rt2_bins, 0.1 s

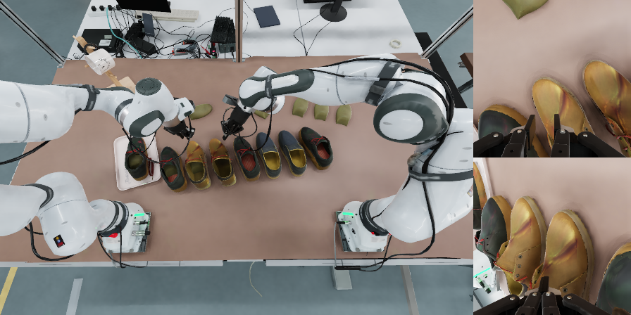R 356 81 133, -43 53 -73, 19 -73 -65, 0. L 346 261 162, 6 -4 -100, -21 -98 2, 26. Camera -48 16 931, 35 1 -94, 0 -100 -1

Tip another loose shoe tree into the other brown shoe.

0 128 129 128 128 128 128 255 141 131 125 127 126 115 61
